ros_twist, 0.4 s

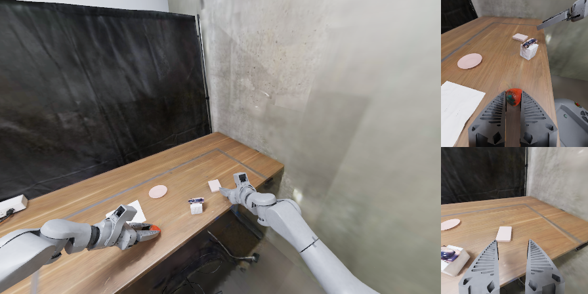R 662 -18 80, 80 30 -51, 35 -93 0, 82. L 466 314 26, 54 -39 -74, -59 -81 -1, 39. Base. Camera 51 26 679, 86 0 -51, -1 -100 0

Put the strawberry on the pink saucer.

right_twist: {linear: {x: 0.000, y: 0.000, z: 0.000}, angular: {x: 0.00, y: 0.00, z: 0.00}}
right_gripper: {position: 0.084}
left_twist: {linear: {x: 0.100, y: 0.022, z: 0.082}, angular: {x: 0.00, y: 0.03, z: 0.10}}
left_gripper: {position: 0.033}
cmd_vel: {linear: {x: 0.000, y: 0.000}, angular: {z: 0.002}}
